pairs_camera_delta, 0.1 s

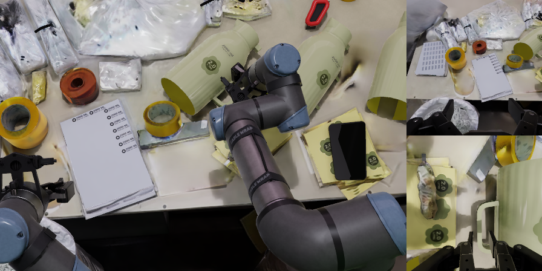R 106 -117 1636, -23 17 96, -67 -74 -4, 28. L -328 98 1211, -8 -18 98, 99 -8 7, 88. Camera 1615, 0 -33 -94

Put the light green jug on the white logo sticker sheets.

R: position x=+2 y=-2 z=+14 rotation rx=-0.4 ry=+0.8 rz=+0.4 grip=-1
